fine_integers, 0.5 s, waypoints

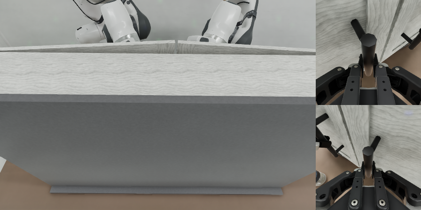R 623 -54 360, 66 40 -64, 52 -85 0, 17. L 625 81 361, 66 -40 -64, -52 -86 0, 18. Camera 1055 -30 879, -60 0 -80, -1 100 1
62335,-5425,35998,-25501,-7120,-12022,1738,62462,8133,36066,25552,-7088,11998,1751

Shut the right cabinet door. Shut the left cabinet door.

67971,-4688,35915,-25881,-6737,-11990,9,67543,7619,35585,25786,-6939,11885,0
